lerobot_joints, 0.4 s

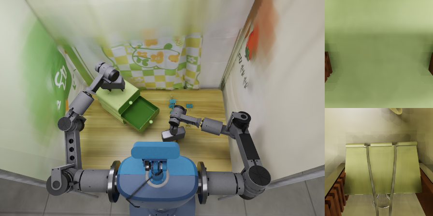R joints -6 94 -67 79 86 55, 300 -73 14, 0 0 -100, 29 -96 0, 40. L joints -25 82 -43 -94 96 -35, 547 279 235, 21 0 -98, 1 -100 1, 68. Camera -116 -37 1232, 47 3 -88, 2 -100 -2
{"right_j1.pos": -6.3, "right_j2.pos": 93.9, "right_j3.pos": -67.4, "right_j4.pos": 78.5, "right_j5.pos": 86.2, "right_j6.pos": 54.8, "right_grip.pos": 59, "left_j1.pos": -25.4, "left_j2.pos": 82.0, "left_j3.pos": -42.5, "left_j4.pos": -94.3, "left_j5.pos": 96.0, "left_j6.pos": -34.9, "left_grip.pos": 100}

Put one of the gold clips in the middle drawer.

{"right_j1.pos": 7.2, "right_j2.pos": 91.4, "right_j3.pos": -71.2, "right_j4.pos": 91.4, "right_j5.pos": 86.9, "right_j6.pos": 53.7, "right_grip.pos": 35, "left_j1.pos": -25.4, "left_j2.pos": 82.0, "left_j3.pos": -42.5, "left_j4.pos": -94.3, "left_j5.pos": 96.0, "left_j6.pos": -34.9, "left_grip.pos": 100}
